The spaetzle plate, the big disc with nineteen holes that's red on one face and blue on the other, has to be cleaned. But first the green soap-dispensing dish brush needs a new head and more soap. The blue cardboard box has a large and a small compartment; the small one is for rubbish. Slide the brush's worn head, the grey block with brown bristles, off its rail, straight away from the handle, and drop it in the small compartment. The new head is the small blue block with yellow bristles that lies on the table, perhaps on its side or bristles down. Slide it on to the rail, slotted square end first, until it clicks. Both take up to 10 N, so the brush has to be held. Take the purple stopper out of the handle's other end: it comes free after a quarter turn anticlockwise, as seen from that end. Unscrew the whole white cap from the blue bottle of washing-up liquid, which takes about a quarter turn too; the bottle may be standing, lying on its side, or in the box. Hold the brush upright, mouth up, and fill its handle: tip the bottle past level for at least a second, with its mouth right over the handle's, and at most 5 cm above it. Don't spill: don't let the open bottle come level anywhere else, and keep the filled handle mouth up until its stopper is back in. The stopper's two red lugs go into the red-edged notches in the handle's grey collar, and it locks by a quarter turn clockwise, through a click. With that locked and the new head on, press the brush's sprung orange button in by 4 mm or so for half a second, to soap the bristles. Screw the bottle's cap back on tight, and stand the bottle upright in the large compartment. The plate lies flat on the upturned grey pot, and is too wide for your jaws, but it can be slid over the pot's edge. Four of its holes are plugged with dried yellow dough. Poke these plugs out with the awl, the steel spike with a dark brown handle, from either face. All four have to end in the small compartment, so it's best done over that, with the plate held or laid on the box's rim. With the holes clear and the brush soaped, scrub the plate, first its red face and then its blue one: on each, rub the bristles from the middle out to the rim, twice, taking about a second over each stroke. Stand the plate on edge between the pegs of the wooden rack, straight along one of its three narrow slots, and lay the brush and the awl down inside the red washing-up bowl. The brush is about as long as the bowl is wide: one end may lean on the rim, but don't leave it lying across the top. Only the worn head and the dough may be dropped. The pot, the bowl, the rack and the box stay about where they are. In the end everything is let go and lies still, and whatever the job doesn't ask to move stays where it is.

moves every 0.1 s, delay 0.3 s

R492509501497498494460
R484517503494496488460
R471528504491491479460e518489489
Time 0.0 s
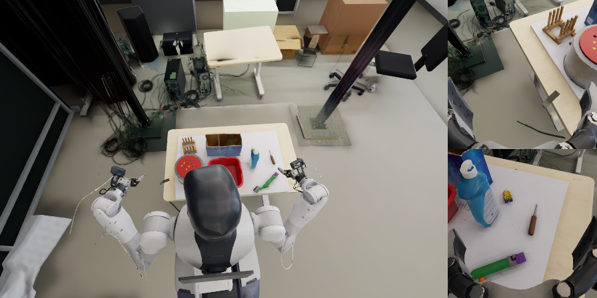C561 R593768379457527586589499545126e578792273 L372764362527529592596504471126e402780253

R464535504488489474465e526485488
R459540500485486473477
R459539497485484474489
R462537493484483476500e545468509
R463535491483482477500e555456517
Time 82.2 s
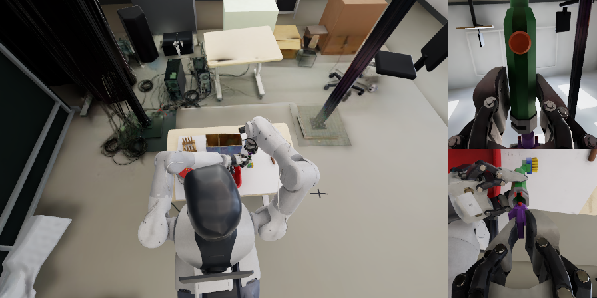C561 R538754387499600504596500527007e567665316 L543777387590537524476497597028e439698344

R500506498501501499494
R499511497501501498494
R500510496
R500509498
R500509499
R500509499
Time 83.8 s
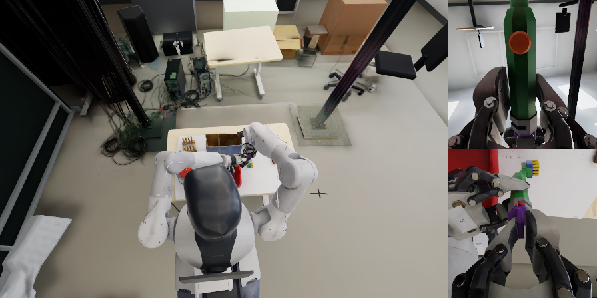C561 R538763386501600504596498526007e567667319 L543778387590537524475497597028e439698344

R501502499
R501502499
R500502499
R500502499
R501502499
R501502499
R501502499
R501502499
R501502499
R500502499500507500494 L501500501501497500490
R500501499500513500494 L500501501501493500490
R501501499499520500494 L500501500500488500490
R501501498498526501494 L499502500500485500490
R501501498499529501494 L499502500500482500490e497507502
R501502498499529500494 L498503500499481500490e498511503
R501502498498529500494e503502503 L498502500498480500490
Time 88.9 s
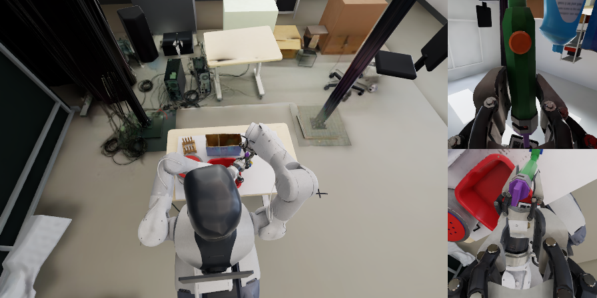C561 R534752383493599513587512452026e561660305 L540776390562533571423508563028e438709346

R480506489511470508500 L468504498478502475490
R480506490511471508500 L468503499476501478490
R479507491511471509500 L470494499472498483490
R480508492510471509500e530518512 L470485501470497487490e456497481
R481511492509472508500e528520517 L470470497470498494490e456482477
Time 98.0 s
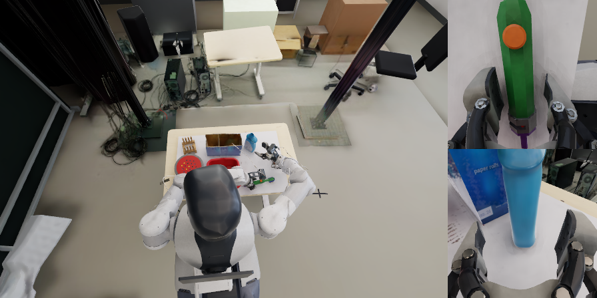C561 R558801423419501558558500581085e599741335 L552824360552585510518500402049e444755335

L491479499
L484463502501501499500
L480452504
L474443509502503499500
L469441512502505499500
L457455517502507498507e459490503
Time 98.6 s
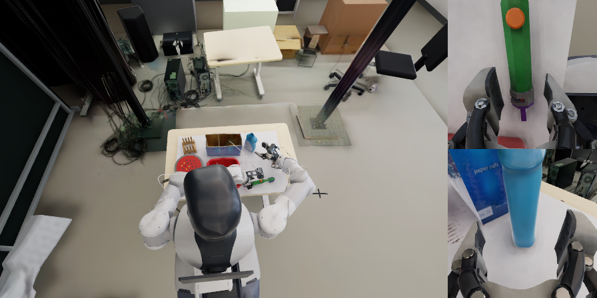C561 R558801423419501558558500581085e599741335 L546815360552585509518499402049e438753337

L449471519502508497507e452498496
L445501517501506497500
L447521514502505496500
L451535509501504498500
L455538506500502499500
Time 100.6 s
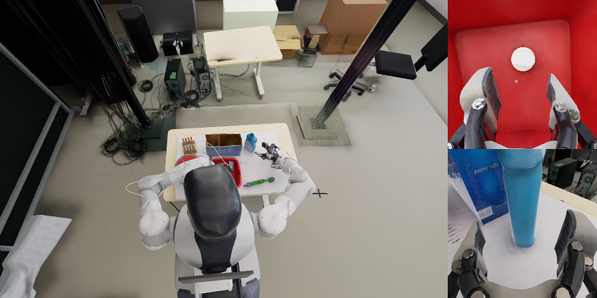C561 R558801422419501558558500581085e599741335 L502814371556583502501502400055e401754331

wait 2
R494500506499501500500 L504505500
R487500512 L507511499
R478498517499501500500 L509517498500501500500
R476498520 L509520497
R477498518 L509518497
R479499516 L508516498
R483500512 L504509499499500500460
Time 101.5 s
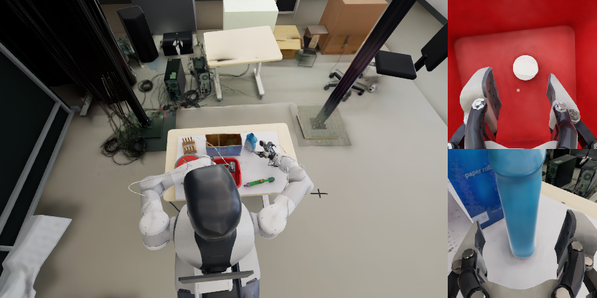C561 R553802427420503560560501580085e597741337 L506818371557582503501503400055e403755331

R484500511 L501505498499500501460
R491499507500500500460 L500502498499500501460
R496499503500500500460 L500502499499500500467
R500499501500500500460e503503497 L499502500500500500467
R500498501501500501460e503503497 L499502499500500500467
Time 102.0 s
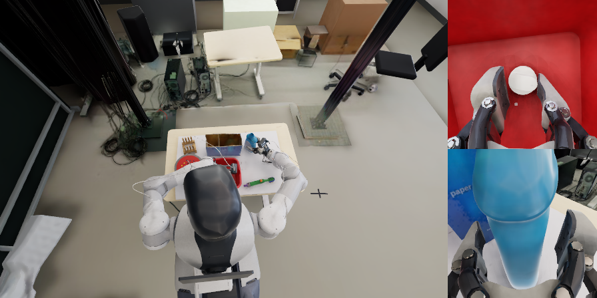C561 R544802434420503560560501580079e591743341 L508822371556583502500503400033e407757331

R501498501501501501460 L499501499
R501498501500501501460 L499501499
R500498501500500500460 L499501499
L499491499
R500498501 L499481499
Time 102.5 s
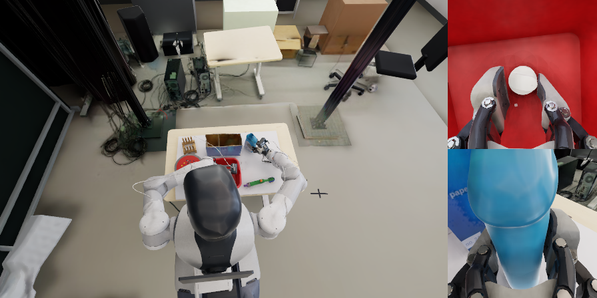C561 R544802434420503560560501580049e592744340 L508822371556583502500503400033e407757331

R500489501 L505462502503495495490
R500479500 L510450502504490491490e487504491
R504474483506495495490 L515442500506486486490e487511485
R508477464510489489490 L520440500507482482490
R510484450511484485490 L521440498508481481490
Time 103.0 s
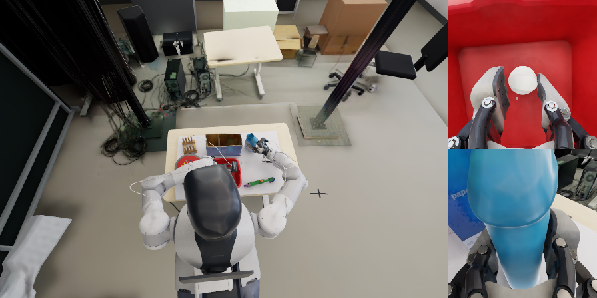C561 R544800434420504560560501580049e594741339 L509812371559580507506504400033e404756331

R506488443511481482490e534477465 L521440497508482481490
R497492441509480481490e532481462 L521440497507482481490
R490490443508480483490 L521440497507482482490e519522490
R482491447505479484490 L521451497506486484490e524521492
R481495450503481485490 L519463498504488486490
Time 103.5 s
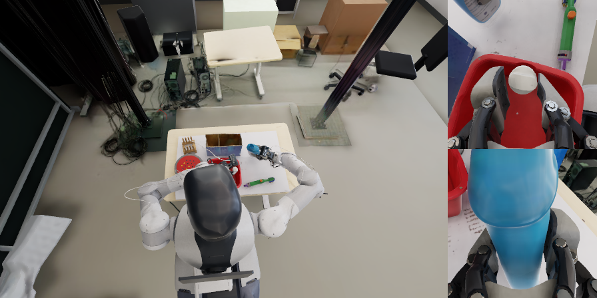C561 R546796410410521538532475591049e606729328 L519783373572557539541510409033e401762325

R484494465502486490490e509495483 L514489503502493493490
R488495476501490494490e506500489 L513509502
R493495491501495497490 L506514503
R496495498 L502507501
R499496501
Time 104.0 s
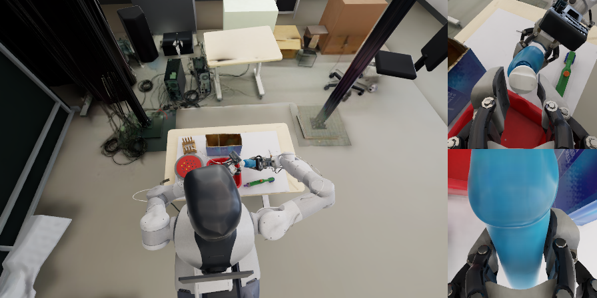C561 R540796387411544512496466594049e614723317 L527764373572537559561506421033e410769322

R499497501
R498497501
R498498501
R498497501
R498497501
R498497501
R498497501
R498497501
R499498500
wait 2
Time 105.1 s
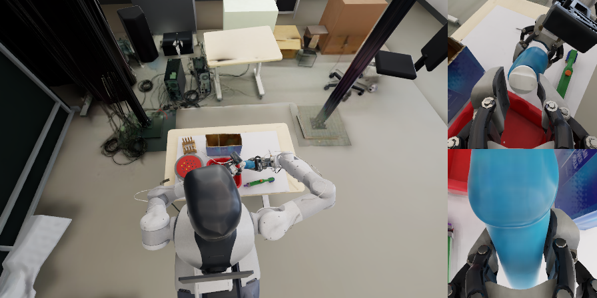C561 R539795385412546508491466594049e614723315 L528768374572538558561505421033e411770322

hold
L502505500500499499490
L503510501500499498490
L504514502
L504512503
L504511504
L504511504
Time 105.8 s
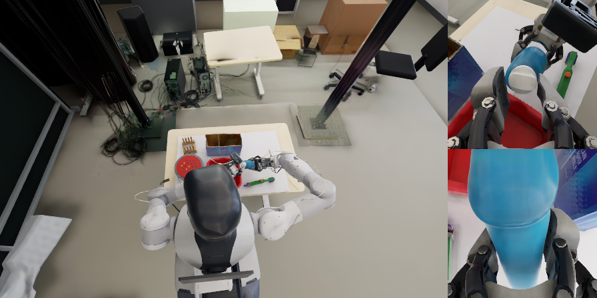C561 R538795385412546508491466594049e614723315 L529770375572536559562504421033e411771321

L504511505
L504511505
L503509503502505503490
R496498498 L501508501505511505490
R494497498499498501490 L500507501509518509490
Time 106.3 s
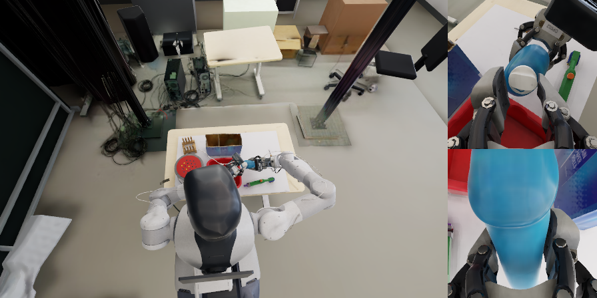C561 R539795385412546509491466594049e614723315 L532774376573535559562504421033e412771320

R494496497499497501490 L501508501511522512490
R493495497499496501490 L501508501512524513490e491479517
R492494497499496502490 L500508502513525512490e495479517
R492493498499497502490 L499506503513524512490
R492494498499497501490 L498506503513524513490
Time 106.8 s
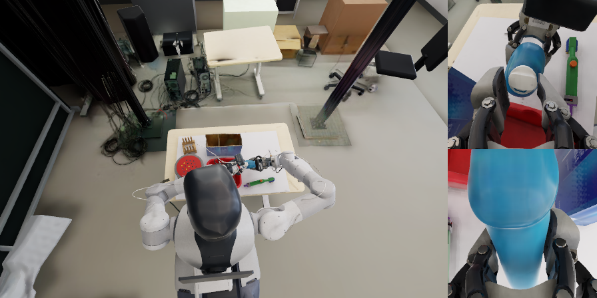C561 R541796385413549508490467594049e614723316 L533776377583537542535523409033e409765325

R493494498499496501490e494492510 L498506502513524513490
R494494499498496501490e493491511 L498504503513524513490
R495494500498496501490 L499504503514524512490
R495494500499497501490 L498504503514524512490
R495496499499497500490 L497505502513524513490
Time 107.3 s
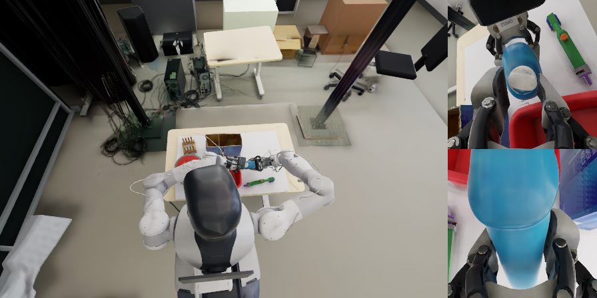C561 R540796385413550502485469594049e612721319 L534777376587548512485548413033e409752335

R495496499498497500490 L497504502514523513490
R496496500498497501490 L498503503514523513490e524448518
R496496500499497501490 L498503502514524513490e528441515
R496496500 L497504503515525514490
R496496500499498500490e493492508 L497503502515525514490
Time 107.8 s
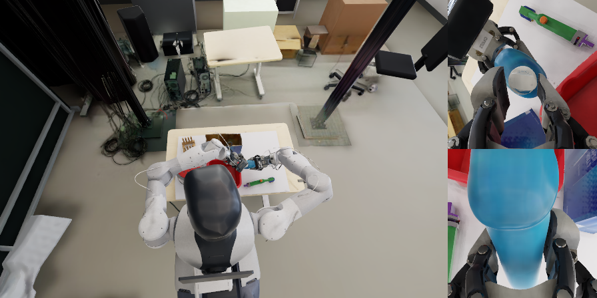C561 R539796385414551498480471594049e610719322 L534776376578562490446559440033e416738343

R497496500e493491508 L497503503515524513490
R497496501 L498503503515524512490
R497497501499499501490 L499503503512519510490e533473494
R497496501 L499503502508513507490e524482494
R497496501 L499503501504506504490
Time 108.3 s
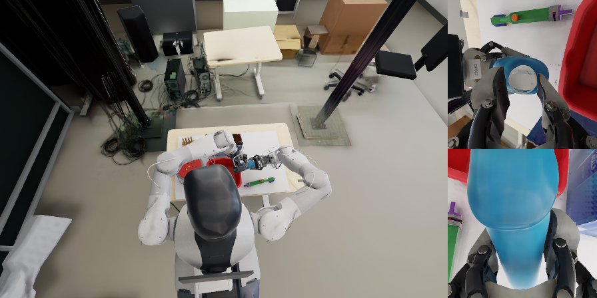C561 R539796384415552494477473594049e608717325 L533776376553582476415552491033e434713347

R497496500 L499503500502502502490
R497496500 L499503500
R497496500 L499503500
R497496500 L499503500
R497496500 L499503500
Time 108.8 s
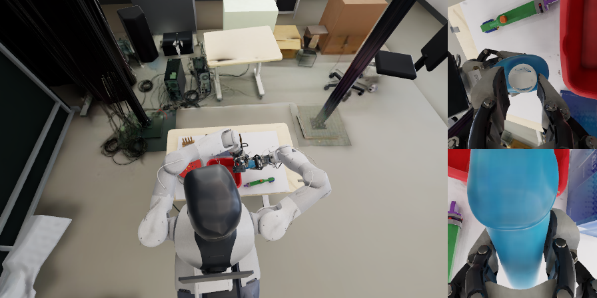C561 R539796384415552493476474594049e607717326 L533776376543587477412546509032e443706345

R497496500 L499503500
R497497500 L499503500
R497497500 L499503500
R497497501 L499504500
R497497501 L499504500
R497497500 L499503500
R498497500 L499503500
R498497500 L499504500
R498497500 L499504500
R498497500 L499504500
R498497500e497497503 L499504500
R498497500500499501537 L499504500
R498498501500499501537 L499504500
R500500502501500499531 L500503500
R506509501500501496511e503504498
R506509500
R505509499
R506510499
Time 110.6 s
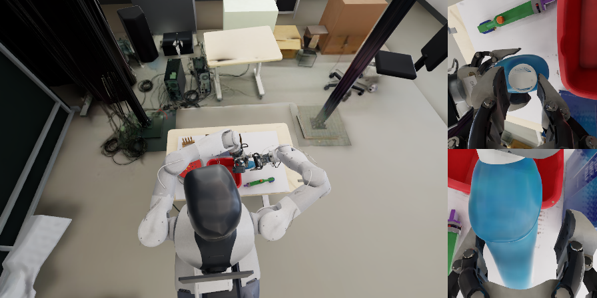C561 R537792385413549492476473593084e606715327 L533777376542588477411545510032e443706345

R506510499
R506510499
R506510499
R515504500
R524499501
R537492505501501497500
R545488506501501497500
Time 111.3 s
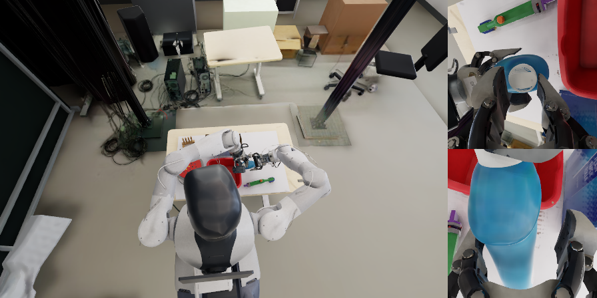C561 R537792384413549491476474593085e607716326 L533777376542588477411545510032e443706345

R545498511507493491460
R541511514513486485460
R534520516515481482471
R532526515516480481491
R530527515517479481500
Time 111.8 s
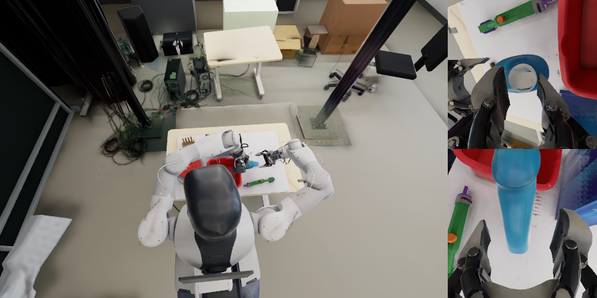C561 R552785386417554488466468589063e608714325 L533777376542588477411545510032e443706345

R530525515517479482500
R530525516517479482500 L497489500499495498490
R531524516517479481500 L494478500497489496490
R531524516517478481500 L491467502496484494490
R529521516518478482500 L491463500495481493490
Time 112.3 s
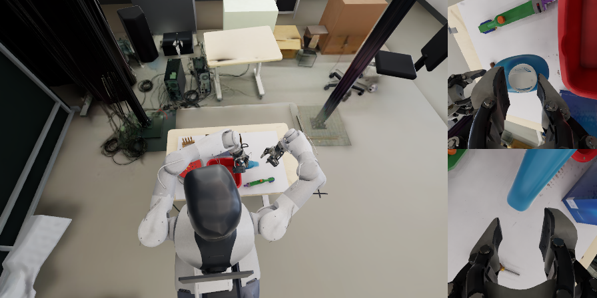C561 R565794393443580480427461556044e599710334 L533776376543587477411546509032e441706345

R528521515518478483500 L492462501494480493490
R528520514517478483500 L493466501493481493490e470492496
R527519514517479483500 L495469502493481493490e475490495
R526518515517479484500 L492473507495480496490
R521515510513483488500 L493474507494479496490
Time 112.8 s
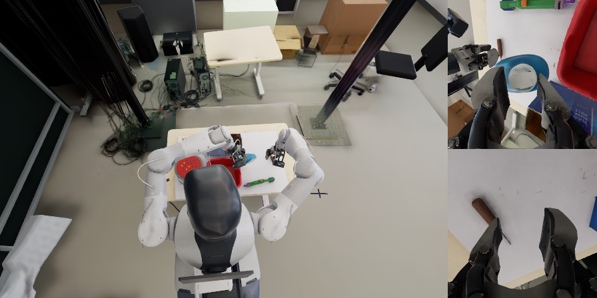C561 R576803400473596490404474514044e595706336 L529761379556582486418553479032e426705346

R516512506509488491500 L495473508493478494490
R511507504504494495500 L494474511492476494490e485477490
R507504501 L493474515491474494490e488471488
R506503502 L491479520491472496490
R506503502 L491482521490470496490
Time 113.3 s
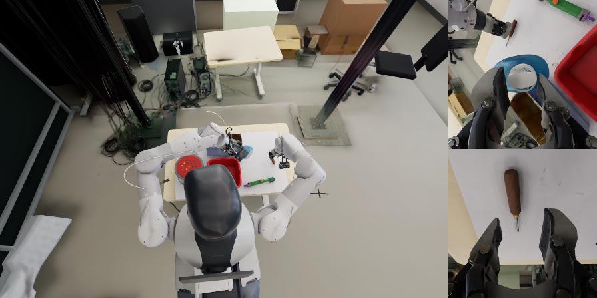C561 R586810406496599510402499478044e595702334 L526745382569572501443555439032e414701344

R506503502 L492484521490470496490
R506503502 L492486522490471496490
R505504502 L491490524489471496490e502501501
R505504502 L491492525489470496490e506504504
R505503501 L493493525489470495490
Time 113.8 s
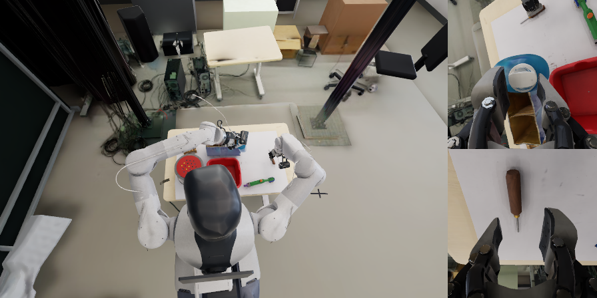C561 R586809406497599509403499477044e595702334 L523734393569567526491544411032e411691339

R505502501 L493495526489471496490
R504502501 L491497528490470497490
R504502501 L490498528490470496490
R504502501 L490501528490470496490e523507507
R504502501 L488502529490469497490e527509507
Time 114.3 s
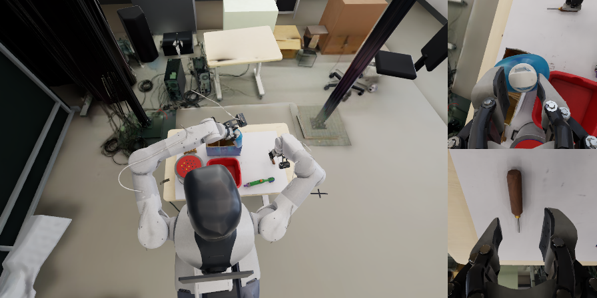C561 R586810406497599510403499478044e595702335 L517730406553571547545523414032e415691340

R504502501 L489505527490470496490
R503502500 L488506527490471496490
R502501500 L490507521493479498490
L492506515496486499490
L496504507498493500490
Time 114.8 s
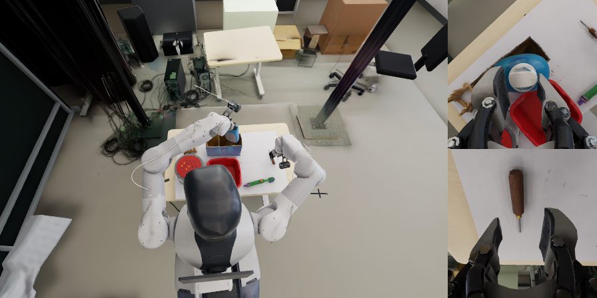C561 R587810407497599510403500477044e595702335 L512731418531577556583507444032e427692343

L499502503
L500502500
hold
hold
hold
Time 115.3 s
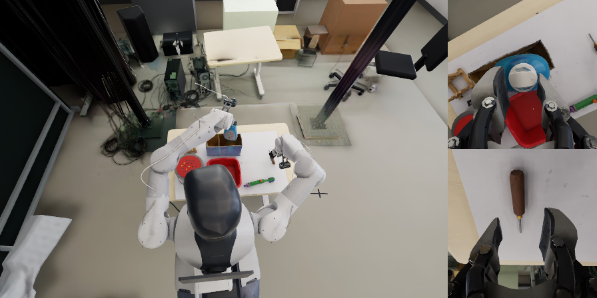C561 R587810407498599510403500477044e595702335 L509732425520580556593501464032e435693343

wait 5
L502510502499499501490
L504520504498498503490
L505534503497499503490
L503540502
L500547501
L500551499
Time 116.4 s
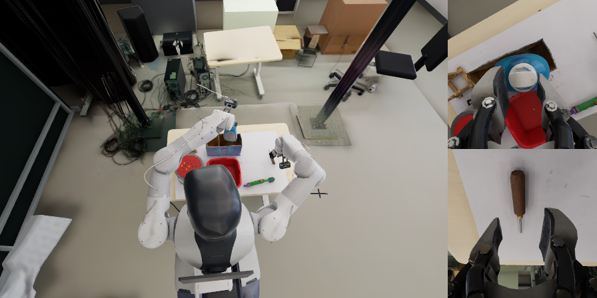C561 R587810407498599510403500477044e595703335 L510738425517582555594504465032e437695343

L500554499
L500554499
L500552498e499535504
L500549498e500534503
L502536497
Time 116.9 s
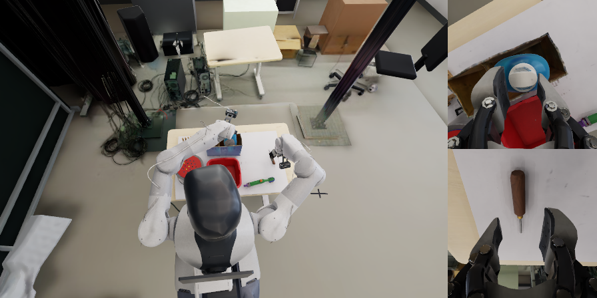C561 R587810407498599510403500477044e595703335 L510758426517582555594504465032e437705346

L502524498
L501515499
L501512499
L501507500
L500506499
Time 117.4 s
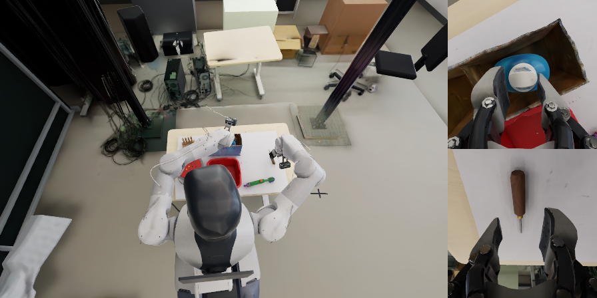C561 R587810407498599510403500477044e595703335 L510778426517582554594504465032e436717347

L499506498
L499506498
L499506498
L499506498
L499506498
L499506498
L499506498
L499506498
L499506498
L499506498
L499506498
R501509500501501500500 L499506498498499501524
R501518499 L499506498498499501524
R501525498501500501500 L497495492499500500521
R500526500 L496482487500501499505
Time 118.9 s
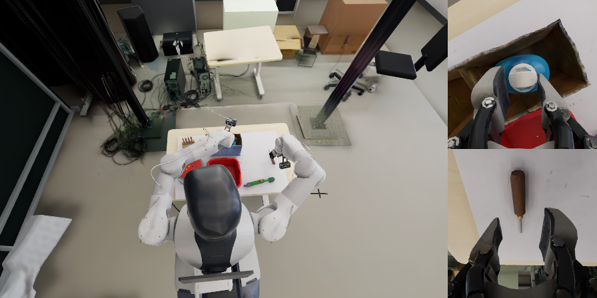C561 R587811407498599511403500478044e595703335 L511779426517582555594504465033e435718347

R499523501 L480474480496501495500
R497519501 L465474475492500492500
R497509502500500500460 L447478476489497489500
R497503501500500500460 L443483474487497488500
R499501500500500500468 L439489476487497488500
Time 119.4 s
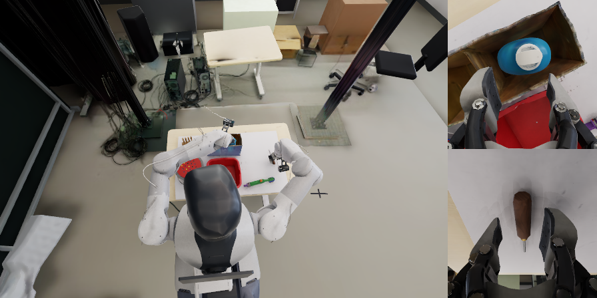C561 R589821407497599512402500478044e595708337 L507775421519584552593501464055e429715347

R499500500500500500483 L439491475487497488500e440517473
R498492500500500500483 L438495475488496488534e444521468
R498484500500500500483 L439497476489495487534
R498471501 L439503475490495488523
R499464501 L438506474491494488505
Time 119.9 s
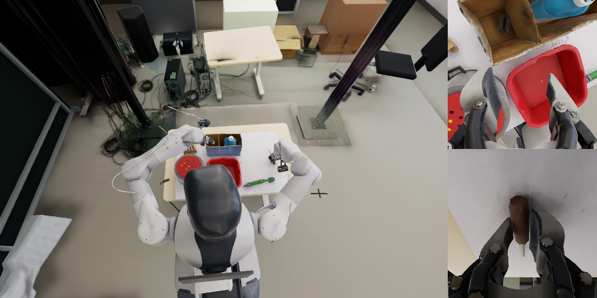C561 R588823407498599512402500479018e594709338 L474767408534588532593474473061e394717337

R499468502 L439513472491493489500
R499477501 L440517472491492489500
R499489500 L445526469491492488500e472515450
R498495500 L447531468492491488500e477513450
R498498499 L456540466492490488500
